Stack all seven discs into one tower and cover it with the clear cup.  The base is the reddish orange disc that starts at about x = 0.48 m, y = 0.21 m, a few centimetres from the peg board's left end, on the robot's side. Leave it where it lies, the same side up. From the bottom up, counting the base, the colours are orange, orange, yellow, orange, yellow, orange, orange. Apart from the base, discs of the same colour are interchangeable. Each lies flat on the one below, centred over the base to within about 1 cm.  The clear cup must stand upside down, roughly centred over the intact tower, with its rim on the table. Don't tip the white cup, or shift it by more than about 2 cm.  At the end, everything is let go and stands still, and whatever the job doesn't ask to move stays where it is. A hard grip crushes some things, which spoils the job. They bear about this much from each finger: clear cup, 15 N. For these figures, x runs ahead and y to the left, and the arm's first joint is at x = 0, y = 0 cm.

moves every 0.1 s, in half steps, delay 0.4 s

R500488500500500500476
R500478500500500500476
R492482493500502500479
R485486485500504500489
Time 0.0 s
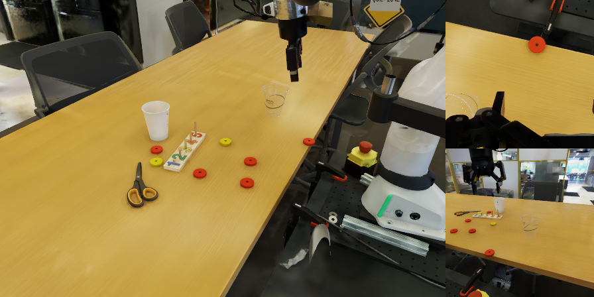C533 R552595489520598503473509404088e630499416

R466514463499516502500
R447538446498528504500
R429570429497550510500
R418596425499568513500
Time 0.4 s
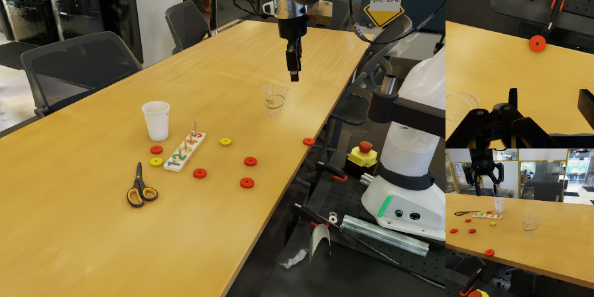C533 R551594490520598504473509404064e630498416

R419610428500584516500
R421614432502594517500
R425612434504598518500
R426612435507600517500
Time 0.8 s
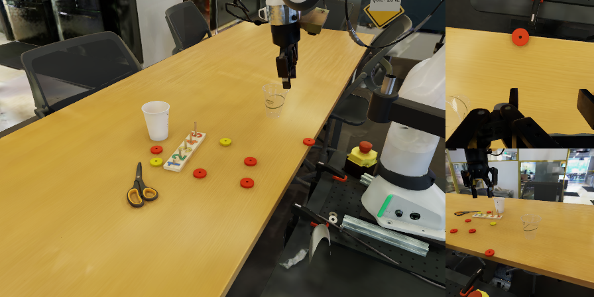C533 R544599483518598501458508410064e627498417

R428612436507594515500
R429612434508588514500
R434602441506568510500
R442590448503550506500
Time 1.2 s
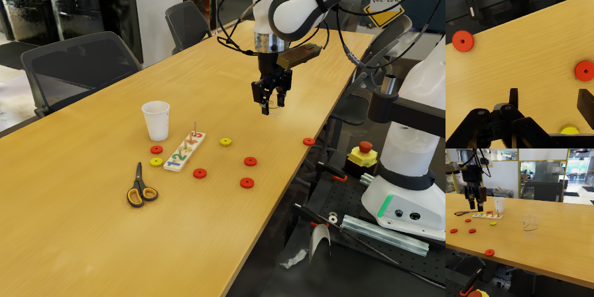C533 R532616472509600497422505438064e619496419

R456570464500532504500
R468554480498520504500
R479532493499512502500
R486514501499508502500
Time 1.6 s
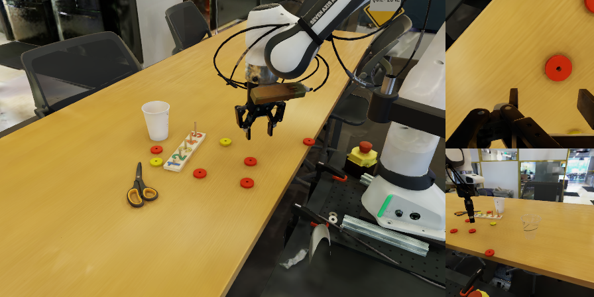C533 R522632462502600500404502474064e609495423

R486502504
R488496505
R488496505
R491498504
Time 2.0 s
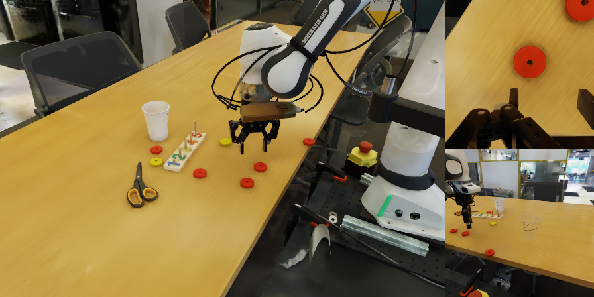C533 R519640458501600499401501483064e601496426

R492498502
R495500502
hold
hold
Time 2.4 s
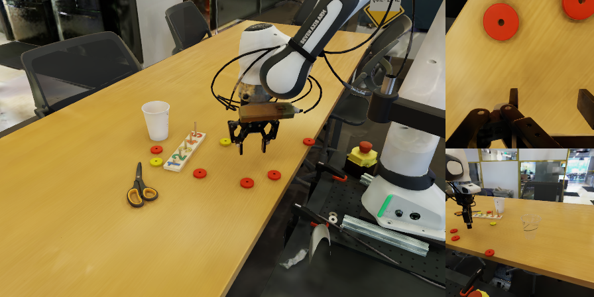C533 R518640458501600499401501485064e600496427

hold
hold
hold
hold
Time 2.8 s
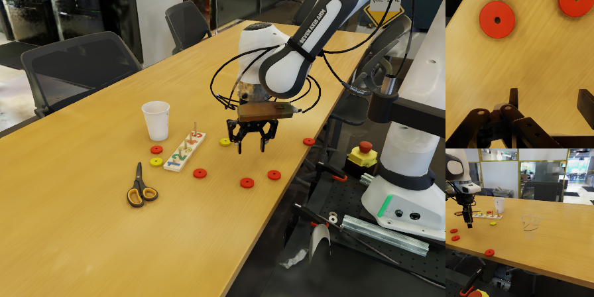C533 R517640458500600500401500485064e600496427

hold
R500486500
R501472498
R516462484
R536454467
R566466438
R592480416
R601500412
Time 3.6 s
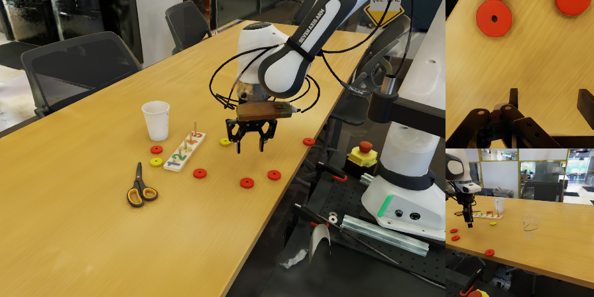C533 R517639459500600500401500486064e600496427

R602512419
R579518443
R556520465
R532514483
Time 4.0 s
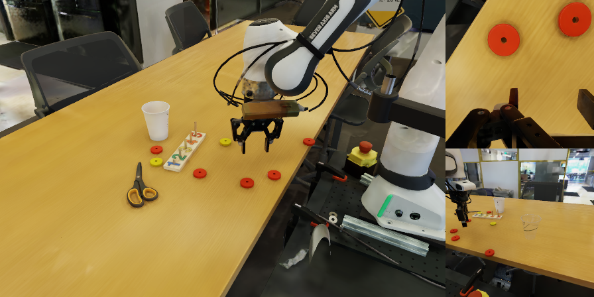C533 R521636451500600499401500486064e607496422

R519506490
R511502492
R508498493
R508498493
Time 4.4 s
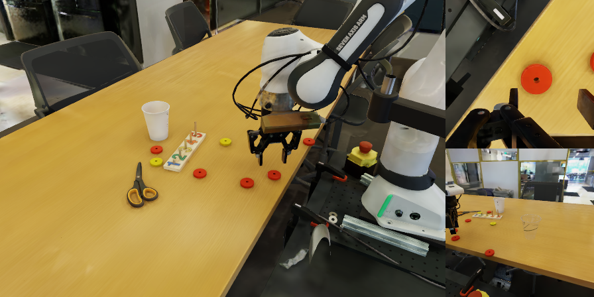C533 R532639443501600499401501485064e615496417

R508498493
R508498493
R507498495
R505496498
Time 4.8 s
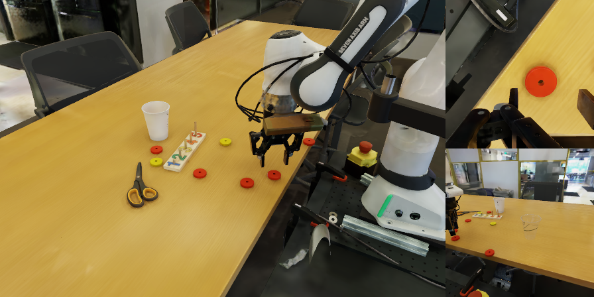C533 R532640443501600499401501485064e615496417

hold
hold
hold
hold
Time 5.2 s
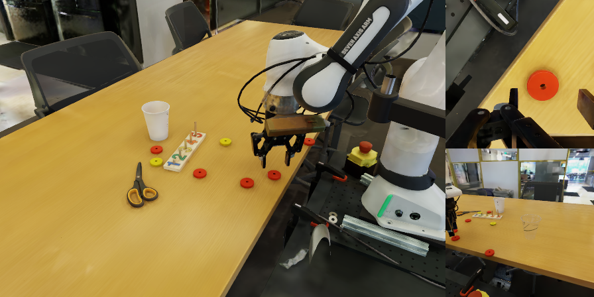C533 R533640442501600499401500485064e617496416

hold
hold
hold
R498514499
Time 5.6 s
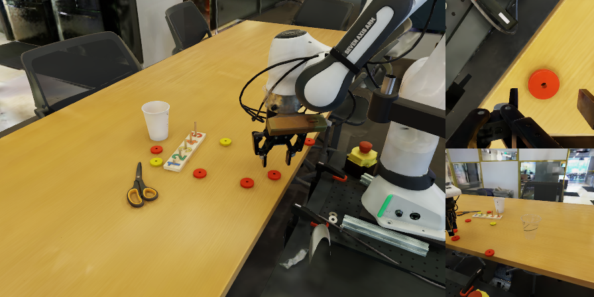C533 R534640442500600500401500485064e618496416

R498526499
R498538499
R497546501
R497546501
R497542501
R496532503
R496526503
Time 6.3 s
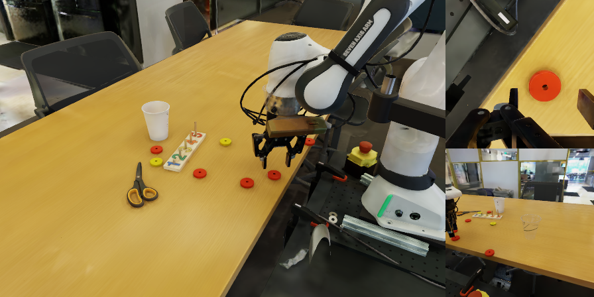C533 R534642442499600500401499486064e616496417

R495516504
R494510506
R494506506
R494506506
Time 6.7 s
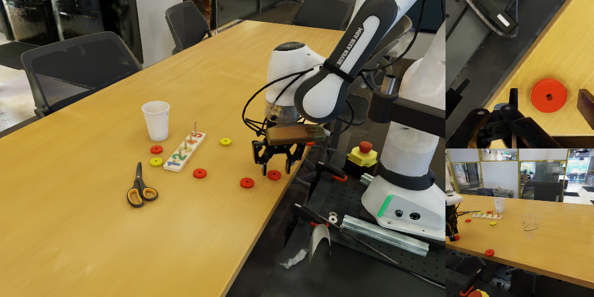C533 R534647442500600499401500486064e610496420

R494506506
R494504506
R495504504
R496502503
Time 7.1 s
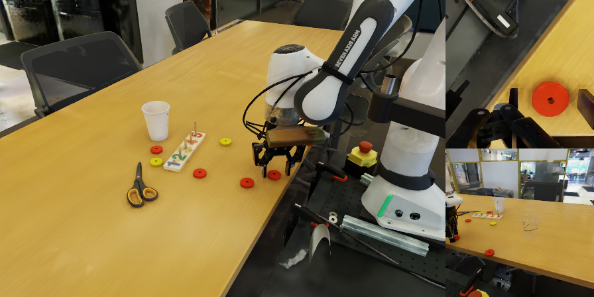C533 R534648442500600498401500486064e608495421

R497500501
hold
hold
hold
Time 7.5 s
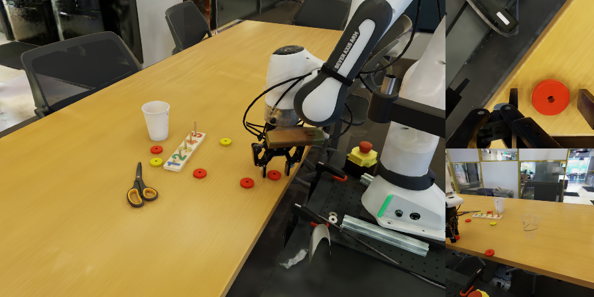C533 R534649442500600499401500486064e607496421

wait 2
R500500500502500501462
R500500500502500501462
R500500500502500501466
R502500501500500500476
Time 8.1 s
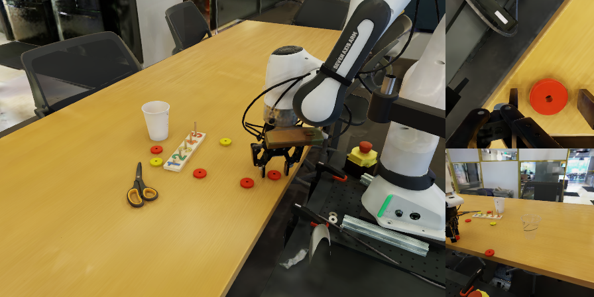C533 R533649442500600499401500485064e606496421

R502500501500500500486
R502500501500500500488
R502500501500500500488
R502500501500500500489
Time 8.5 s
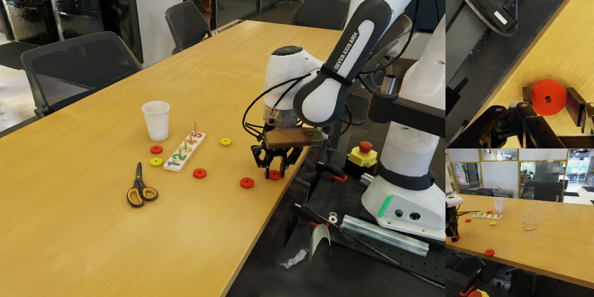C533 R533649442500600500401500485039e606496421

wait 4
R499482502
R495466502
R462450502
R430438503
R393442503
R368452503
R356472501498500495490
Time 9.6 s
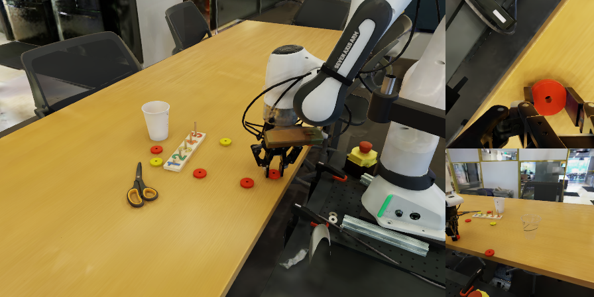C533 R532647443499600500401500486038e607496421

R349490497495500493490
R344508494493502492490
R341520495493502492490
R353530497493502492490
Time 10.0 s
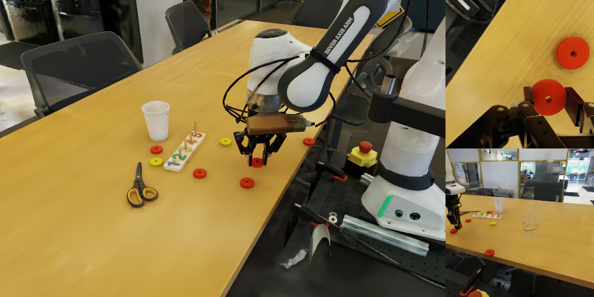C533 R518638444497600502401497485038e605496421

R368536496493502492490
R403542497493502492490
R433542497496502491490
R462538498498502492490
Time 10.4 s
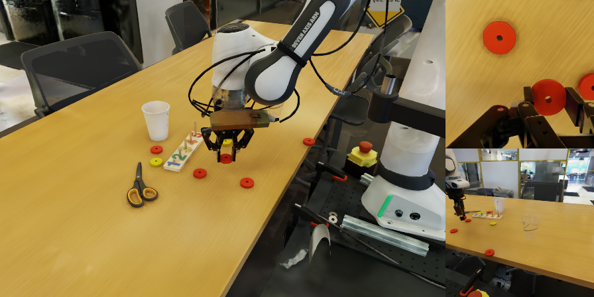C533 R497636444496600503401497484038e591498429

R483530498499502493490
R492522498499502493490
R495516497
R495510497
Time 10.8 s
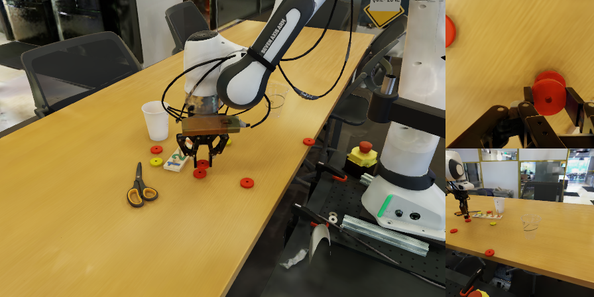C533 R483642444497600500401497485038e577503437

R495506497
R495502497
R495502497
hold
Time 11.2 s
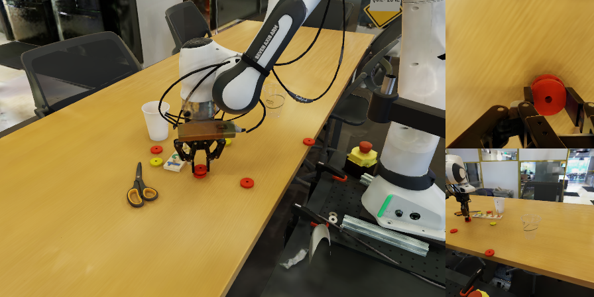C533 R482645444499600499401499485038e574505439

hold
hold
hold
hold
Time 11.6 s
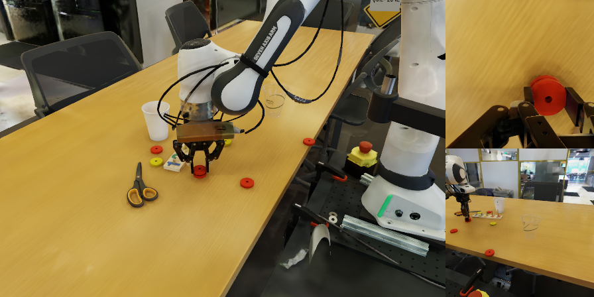C533 R481646444499600500401499485038e573505439

hold
hold
hold
R502498501499498502518
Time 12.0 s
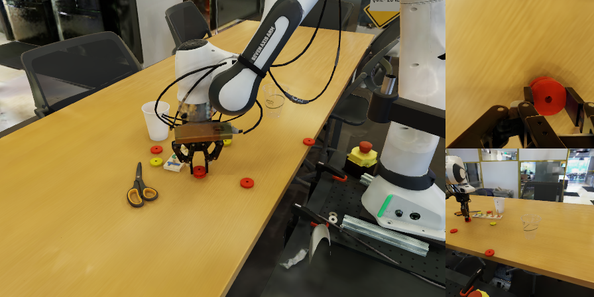C533 R481646444501600500401501486038e572506439

R502498501499498502518
R502498501499498502517
R502498501499498502508
hold
hold
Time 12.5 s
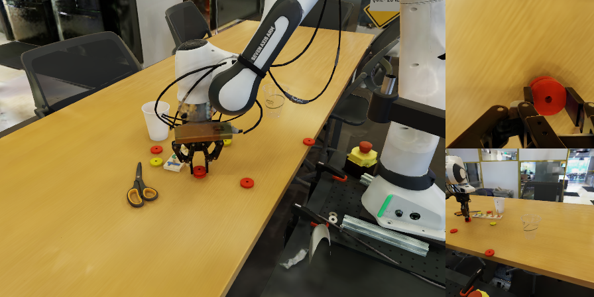C533 R481646444501600500401501486042e572506439

hold
hold
hold
hold
R502498496
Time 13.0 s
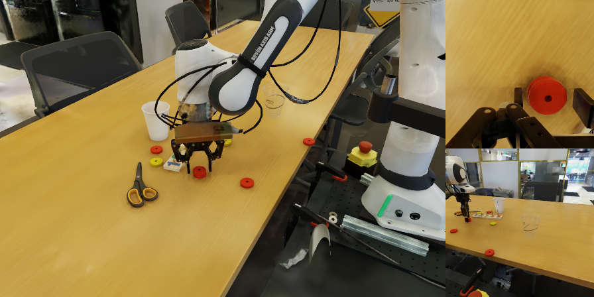C533 R481646444501600500401501485055e572506439

R500488496
R502476496
R507460508
R513446518
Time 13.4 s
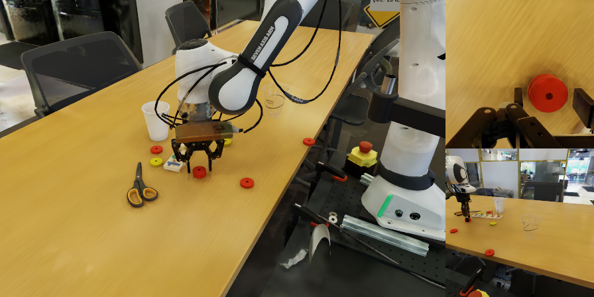C533 R481646444501600500401501485055e572506439

R533448557501502498509
R552454588500502496509
R569476615500502496506
R577494629
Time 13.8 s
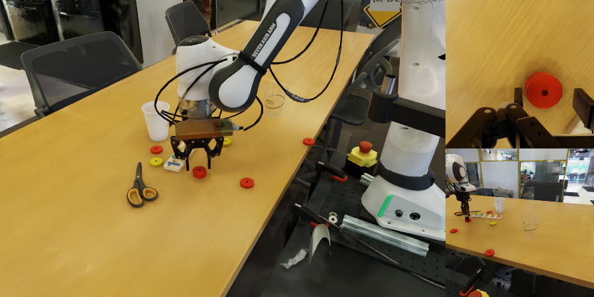C533 R480643445499600500401499484055e574505439

R578514632
R572526626
R557534613
R544538602
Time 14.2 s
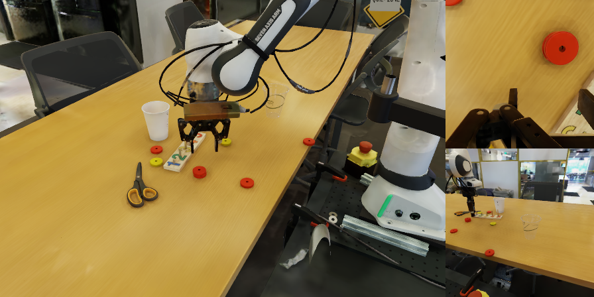C533 R485637458498600501401498485064e580502439

R526542569
R510546544
R497544519
R491540504
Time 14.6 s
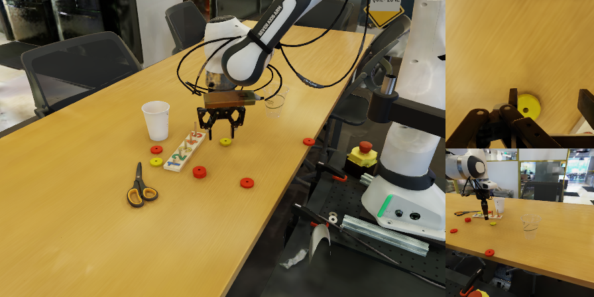C533 R497640479500600501401500485064e583502442

R490532501
R489528503
R491520504
R490516506
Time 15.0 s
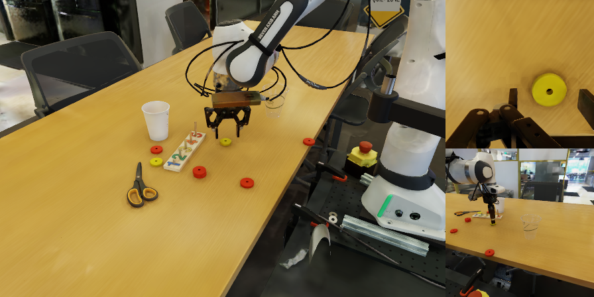C533 R501645486500600500401500485064e582503446

R492512507
R492512507
R492512507
R492512507
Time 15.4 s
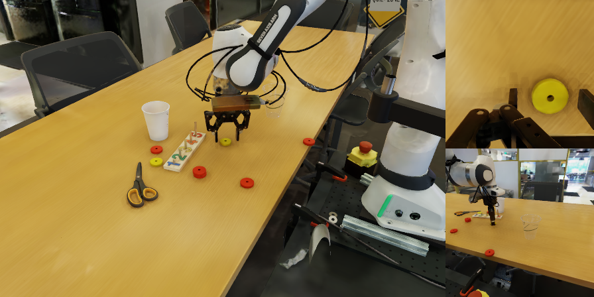C533 R501647485499600500401499485064e580504447

R492510507
R491508504
R491504504
R495502502
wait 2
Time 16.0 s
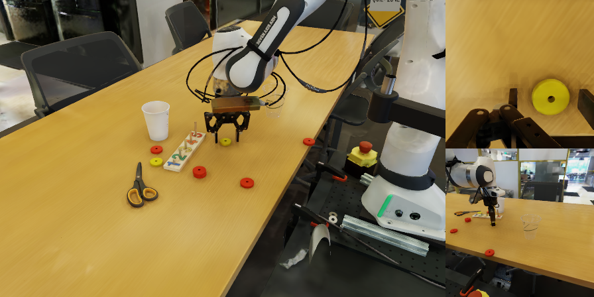C533 R500648486500600499401499485064e580504448

hold
R503496499
hold
hold
